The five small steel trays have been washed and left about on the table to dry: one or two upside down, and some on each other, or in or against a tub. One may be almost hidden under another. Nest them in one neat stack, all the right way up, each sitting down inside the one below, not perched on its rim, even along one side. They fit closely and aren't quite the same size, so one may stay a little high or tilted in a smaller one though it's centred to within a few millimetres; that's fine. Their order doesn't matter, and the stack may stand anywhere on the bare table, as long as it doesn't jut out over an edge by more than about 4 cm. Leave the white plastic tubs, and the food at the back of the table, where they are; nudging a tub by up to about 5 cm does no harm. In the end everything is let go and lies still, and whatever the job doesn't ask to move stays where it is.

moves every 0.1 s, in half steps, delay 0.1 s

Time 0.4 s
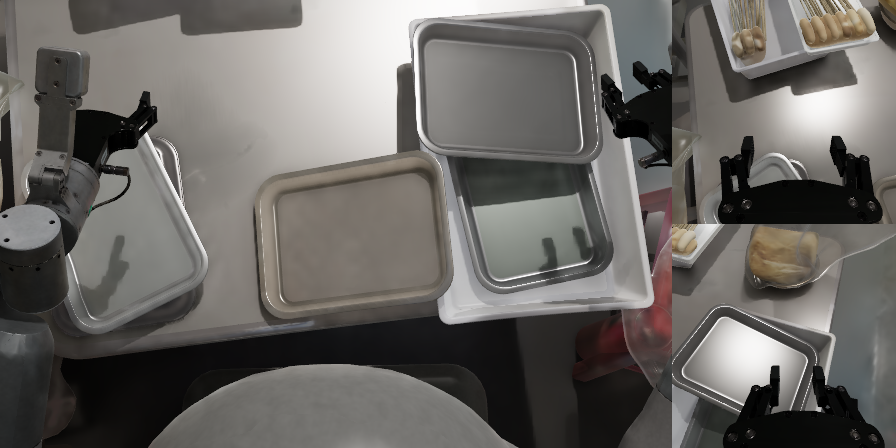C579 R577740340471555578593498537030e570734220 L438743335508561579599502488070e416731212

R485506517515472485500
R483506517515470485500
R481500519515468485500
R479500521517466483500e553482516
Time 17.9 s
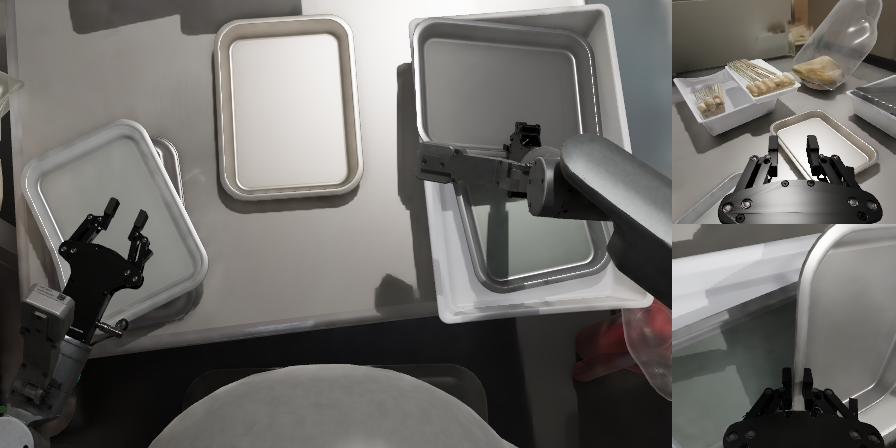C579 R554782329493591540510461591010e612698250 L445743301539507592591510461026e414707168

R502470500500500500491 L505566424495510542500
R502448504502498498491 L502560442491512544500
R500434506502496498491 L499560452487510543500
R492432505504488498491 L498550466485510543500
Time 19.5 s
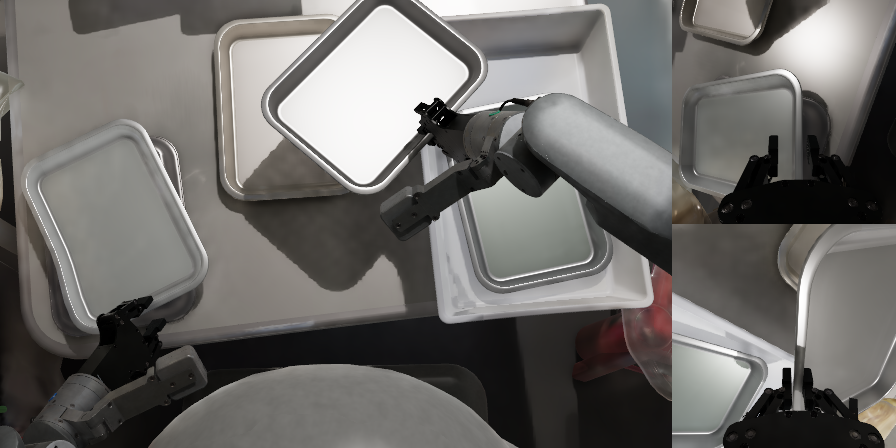C579 R525768333465589531435453560010e607693262 L445778280528569567538556426026e407700166

R439520540508454497491
R441524544508454497491e435514548
R443528542508454495491e429514547
R449528543506456496491
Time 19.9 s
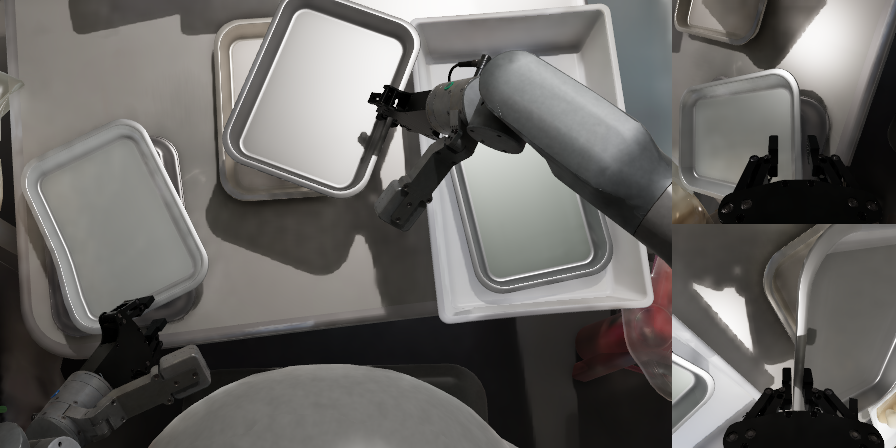C579 R514774340459588522417453531010e596695271 L445779280527570566536556425026e407700167

R453528543506458496491
R467526542506464496491
R470524534504468498491
R480516529504478498491
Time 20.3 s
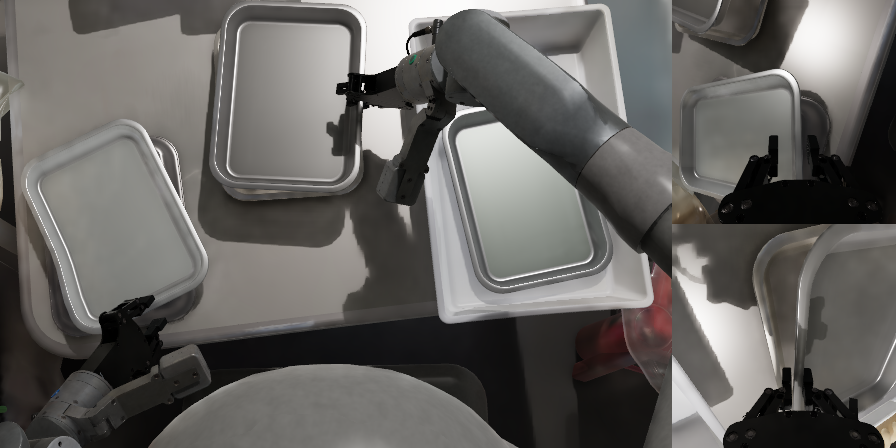C579 R505780347455588513411454504010e582696279 L445778280528570566536556425026e407700167

R487510521504484498491
R495504514502492498491
R497500508
R500496504
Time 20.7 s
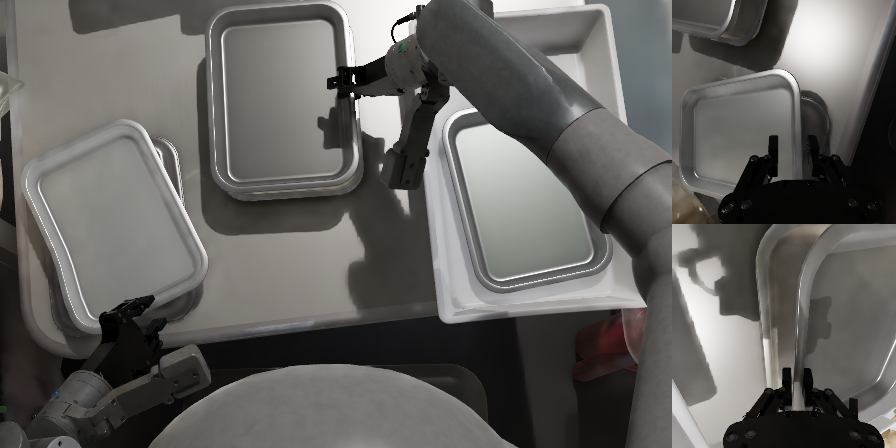C579 R503783350455589510411455495010e574695283 L445778280528570566536556425026e407700167

hold
hold
R502498502
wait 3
R504508500
R506518500500500502491
R508530499
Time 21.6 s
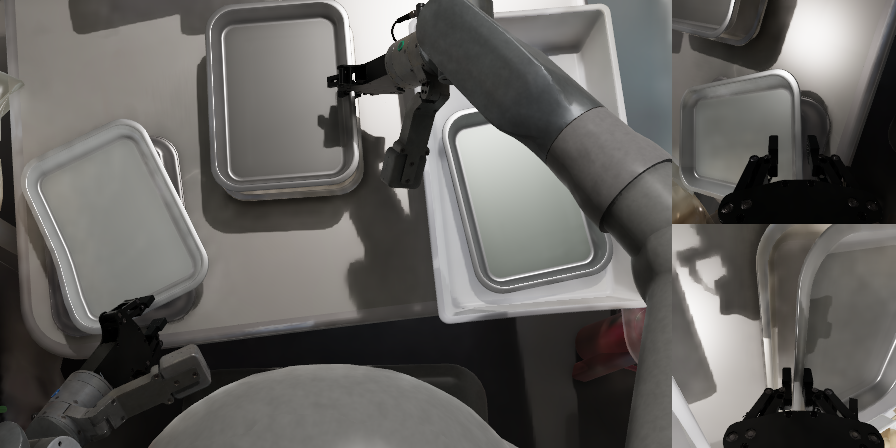C579 R504783351454588510411455494010e574695283 L445778280528570566536556425026e407700167

R504536494
R500532494
R496524496
R496516498
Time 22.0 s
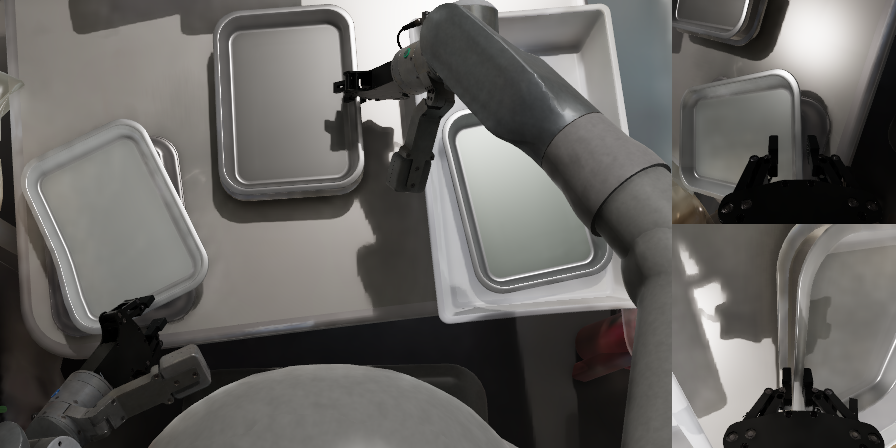C579 R505789351454588510411454495010e572696282 L445778280528570566536556425026e407700167

R496508498
R496502498500498502518
R496500498500498502518
R502494498500500500515
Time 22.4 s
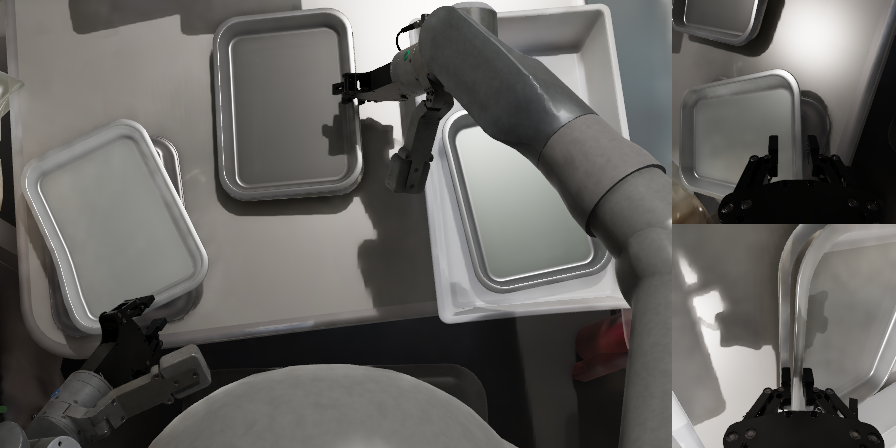C579 R505790351453588510412454494017e571697282 L445778280528570566536556425026e407700167

R504486498
R512476501
R518470503
R518470503
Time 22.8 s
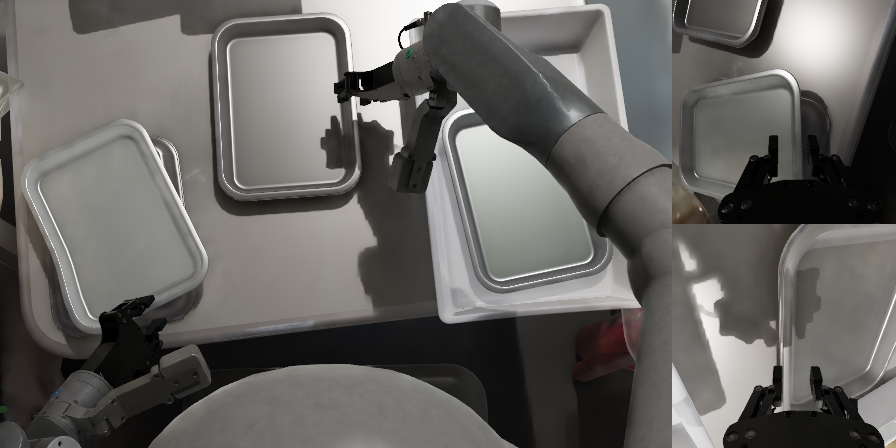C579 R505786350453588510412454494026e574696282 L445778280528570566536556425026e407700167

R516474503
R510486501
R504494500
R502500500
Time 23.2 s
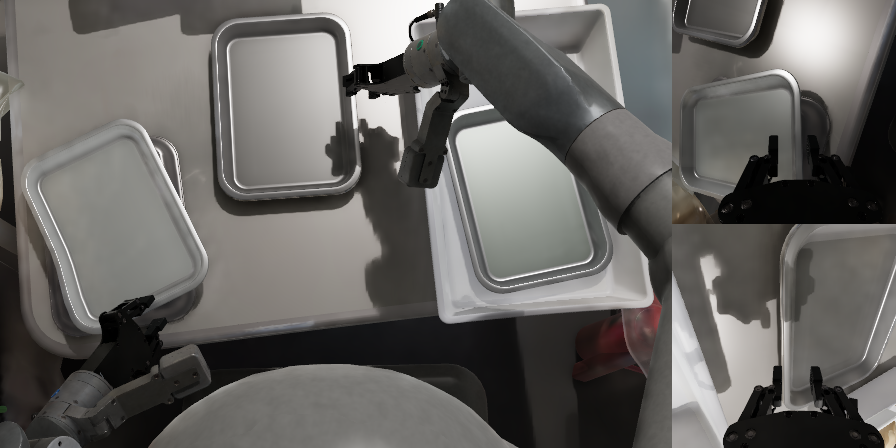C579 R508782351453588510412454494026e577694282 L445778280528570566536556425026e407700167

hold
hold
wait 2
R508492499496508502480 L498512506496500500500
R514482497494516502480 L497524510494500498500
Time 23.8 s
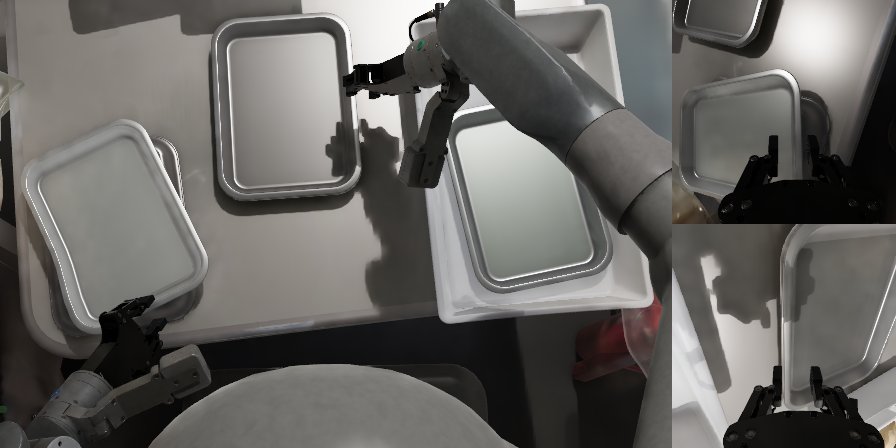C579 R508782351453588510412453495023e578694282 L445779280528570565536555425026e407701168

R525472492492528503486 L493536516492498497500
R531466486490536505500 L491542517490498495500
R545466483488542505500 L491536519492500495500
R549466479488544505500 L491530519494500498500
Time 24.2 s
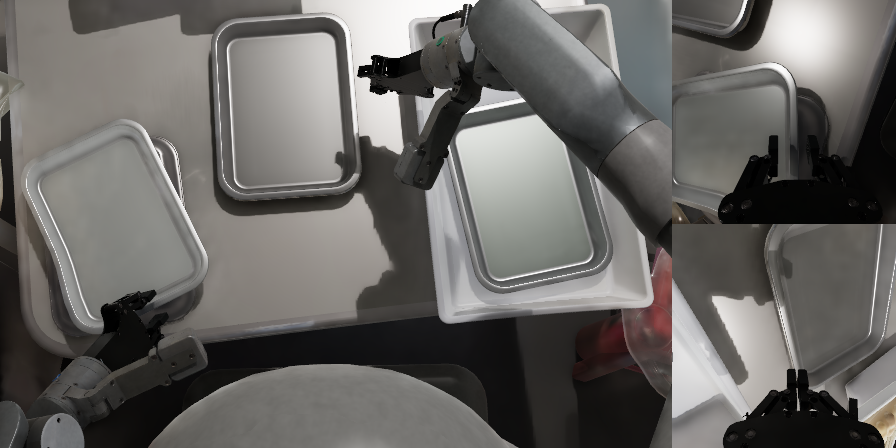C579 R513775349454587515414451518002e587694278 L444785283529574561538550422026e406706172

R558472478488544505500 L493522514
R560476476485546507500 L495514510
R566486474485546507500 L498510502
R568492472486544505500 L498508498
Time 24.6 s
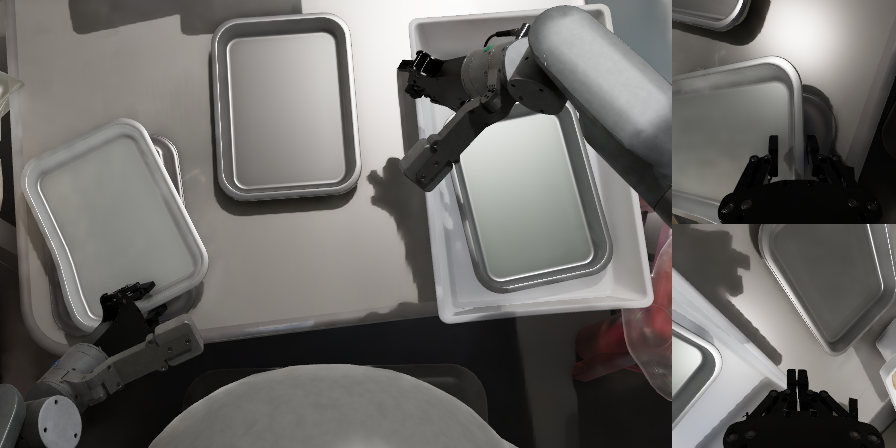C579 R523770347455587521426451546002e598694271 L443789286530574560539548421026e406709175

R570504471486546505500 L498510494498500500474
R568510470485546507500e540510445 L498510494498500500475
R568524470484544507500e534514446 L498502496498500500485
R566534470484544507500 L500496498498500500491
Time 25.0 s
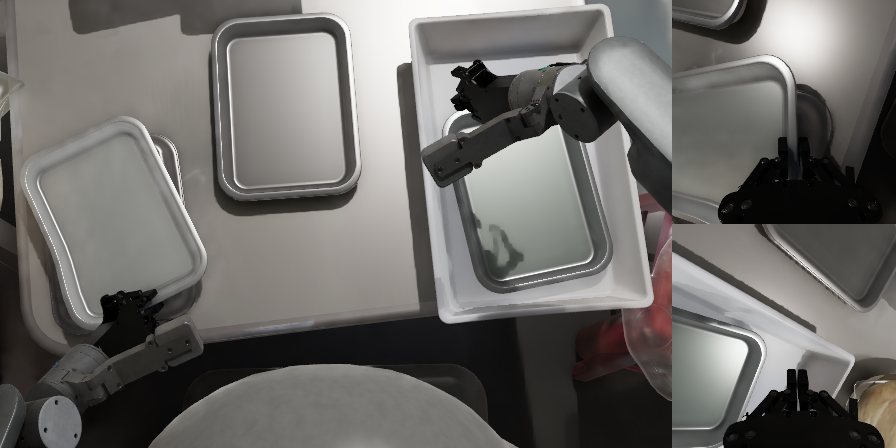C579 R538769342460587528451454574002e608694260 L443790285530575560539548421010e406709175

R560546472486542505500 L502482500500500500491
R554552476486540505500 L504468502502502500491
R542556479488534505500 L521456519506508500491
R535560486490528503500 L536452534508512501491
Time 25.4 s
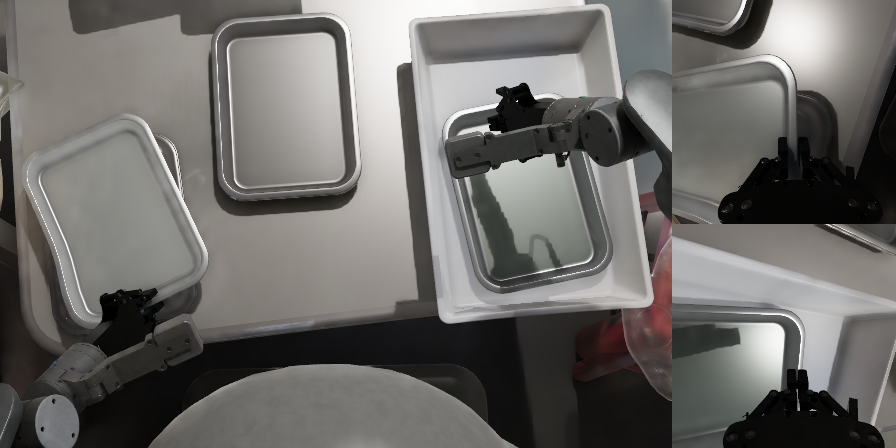C579 R549777338465588531478460589002e612696253 L444786286531575559538547420010e405708176

R522564493492518503500 L562454556510516501491
R510564501494510504500 L579460571510518501491
R501558510 L591468584510520501491
R499552518 L592476590508520501491
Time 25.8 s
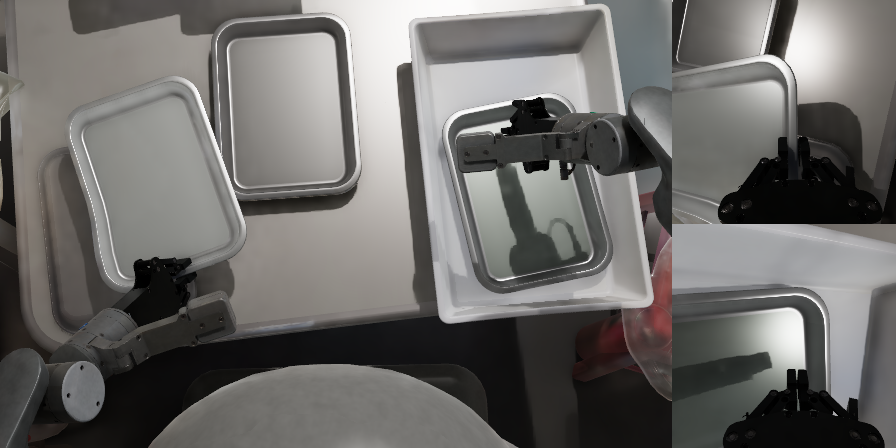C579 R554787338467589531489464592002e610699252 L454779294536573558530550419010e404713183

R500534530 L594484592502520500491
R499518540 L594488592500520500491
R501506550 L586496588498520500491
R500502554e460514533 L581504582494520500491
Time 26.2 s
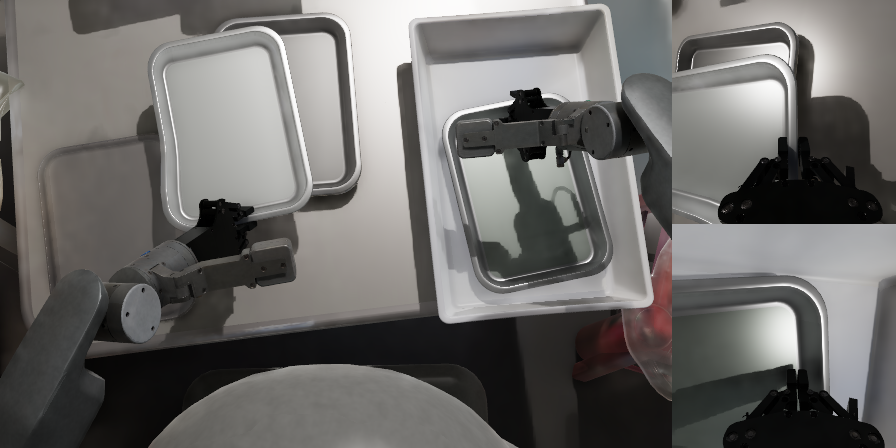C579 R555795344466589530490464593002e604703257 L475778311545574551515550415010e409726206

R502500558e455512537 L562506564494516500491
R498500558 L545504549496512500491
R499496548 L522502526498506500491
R497492538 L509498513
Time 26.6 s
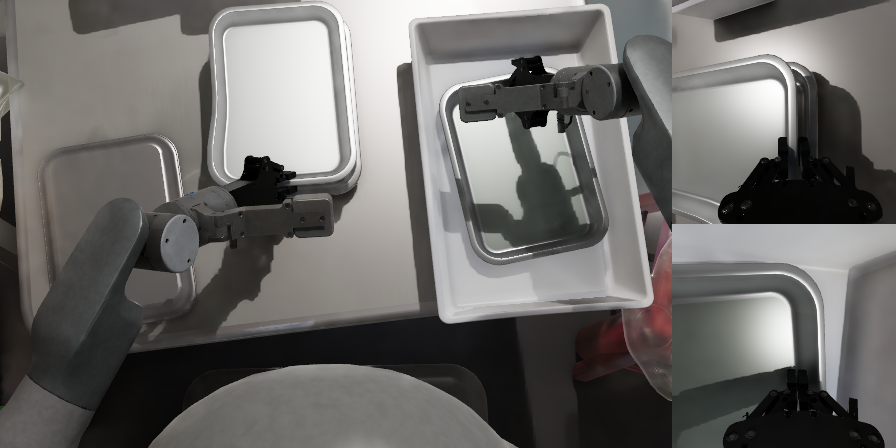C579 R556795355466589530490464593001e596704264 L486780321549576542506545411010e415730223

R497482512 L504498504
R497470492 L504498500
R502458464502500498500 L504498500
R506454440
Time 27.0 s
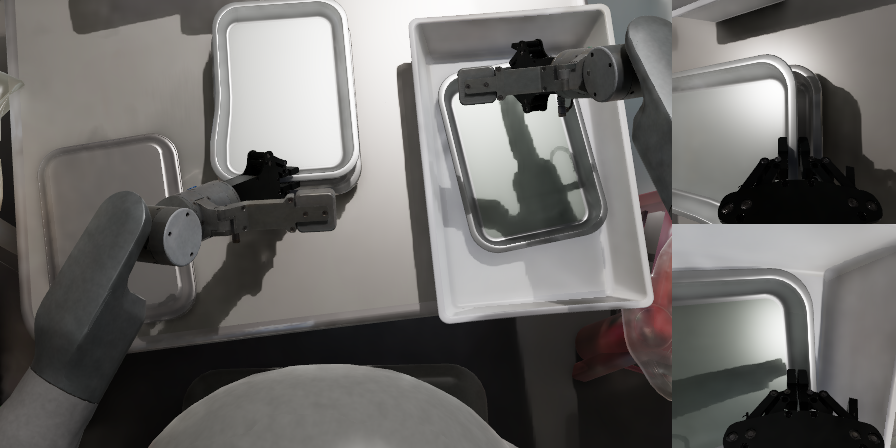C579 R555791358466589531490464593001e595703266 L486780322549576542506545411010e416731225

R510464412500498496524
R515472397500498496524
R516482383502498496518
R518488377504500496500
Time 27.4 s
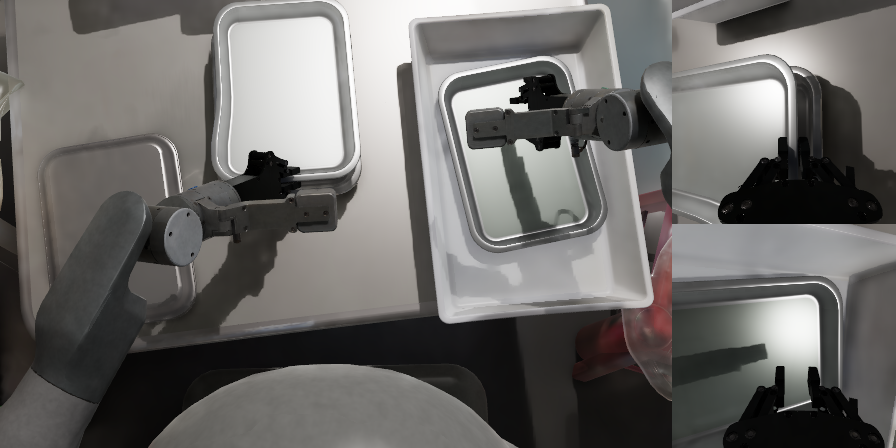C579 R558782341469589533489462592023e611698251 L486780322550576542506545411010e416731225

R519498369504500498500e559462404
R519502367504500498500e550454405
R518512375504502498500
R516516383506504498500
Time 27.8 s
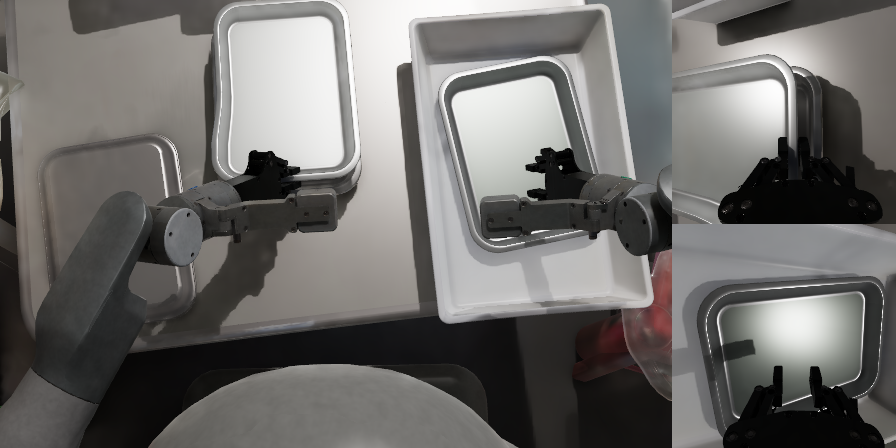C579 R561780321470588538489458590025e621691235 L486780322550576542506545411010e416731225

R512518409506504498500
R507520426502502498500
R503512460
R501508480
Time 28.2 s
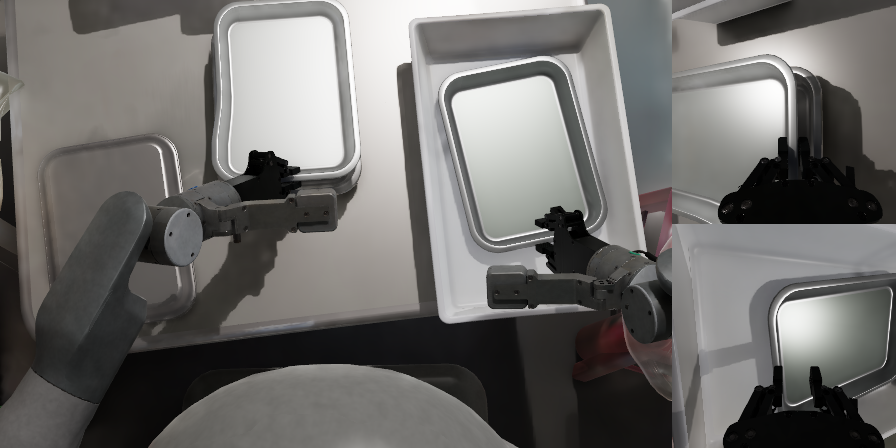C579 R563783303472586543491452588025e626682226 L487780322550576542506545411010e416731225

R500502494
R500502496
R500502496
R498502496
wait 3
